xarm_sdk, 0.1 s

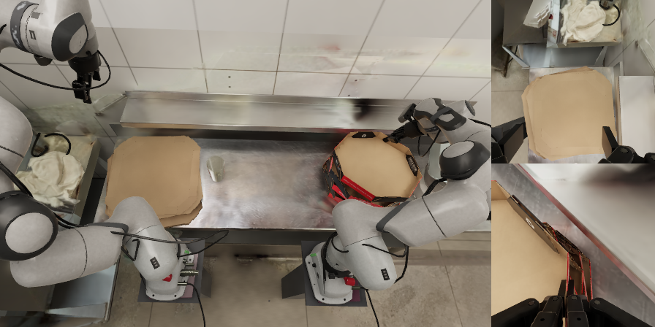R 552 -639 189, 17 42 -89, 74 -65 -17, 4. L 410 509 619, 1 26 -97, 100 -3 0, 88. Camera -179 39 1284, 47 -1 -88, 2 -100 2
right.set_servo_cartesian([552.1, -638.6, 189.1, -169.4, -25.3, 44.3])
right.set_gripper_position(34)
left.set_servo_cartesian([410.4, 509.3, 619.2, -179.9, -15.2, 88.2])
left.set_gripper_position(844)

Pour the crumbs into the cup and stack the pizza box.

right.set_servo_cartesian([557.1, -638.2, 183.9, -169.1, -25.6, 44.1])
right.set_gripper_position(2)
left.set_servo_cartesian([410.3, 509.2, 619.1, -179.9, -15.1, 88.3])
left.set_gripper_position(847)
